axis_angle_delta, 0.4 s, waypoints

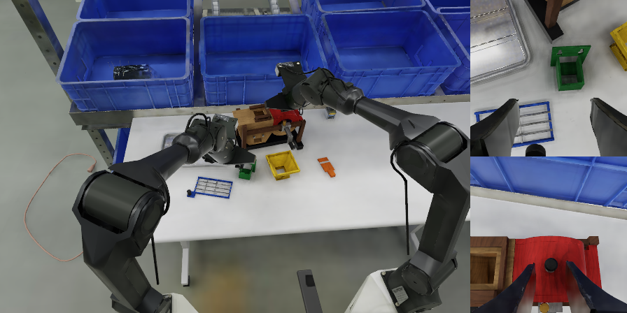R 491 -93 178, 64 7 -77, 15 -99 3, 24. L 347 86 112, 37 -25 -90, -41 -91 8, 60. Camera -137 126 733, 62 -7 -78, -11 -99 0

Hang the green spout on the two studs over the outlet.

right position: -6.4 -1.5 3.1; rotation: 0.03 0.22 0.98 22.6; gripper: 6.0
left position: 0.8 -3.9 -4.8; rotation: 0.62 -0.51 0.60 5.6
